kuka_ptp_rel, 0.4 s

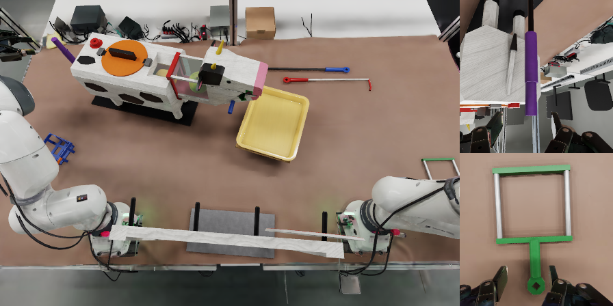R joints -27 -4 -53 -153 1 150 -80, 94 -942 106, 5 0 -100, 1 -100 1, 51. L joints 14 41 47 -73 -81 65 -57, 624 794 368, 38 -82 -42, 91 42 1, 59. Camera -85 10 1040, 35 2 -94, 0 -100 -2

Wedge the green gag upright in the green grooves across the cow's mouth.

R: PTP_REL {A1 0.08, A2 1.34, A3 0.30, A4 -0.10, A5 2.58, A6 0.95, A7 -2.01}
R: GRIP(50.3)
L: GRIP(58.6)
